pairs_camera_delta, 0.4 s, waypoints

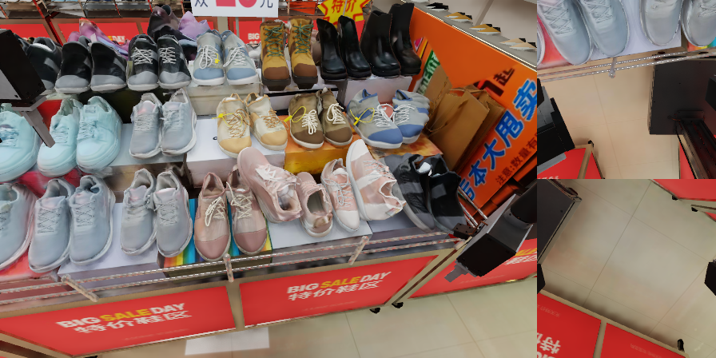R 412 183 549, -5 70 71, 78 -42 47, 82. L -419 -68 431, -3 71 70, 100 2 2, 82. Base. Head 0 47. Camera 638, 3 -68 -73

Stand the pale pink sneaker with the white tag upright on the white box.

R: position x=+0 y=+0 z=+0 | L: position x=+0 y=+0 z=+0 rotation rx=+0.1 ry=+0.0 rz=+0.0 grip=-1 | base forward=-5 left=-16 turn_left=-2.3
